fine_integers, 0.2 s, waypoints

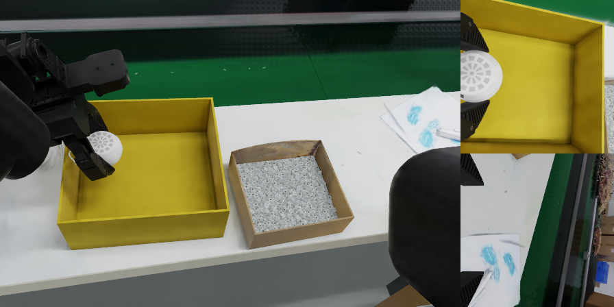R 379 -437 132, 76 33 -57, 40 -92 0, 108. L 450 260 121, 17 -26 -95, -98 -9 -15, 65. Camera 34 185 712, 54 -20 -82, -18 -98 12
37903,-43662,13195,-25721,-5349,-13501,10780,45004,26014,12136,22139,-20627,4663,6545

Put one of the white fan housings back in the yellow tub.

37903,-43663,13195,-25721,-5349,-13501,10780,45274,24420,9329,22602,-20149,4613,5050
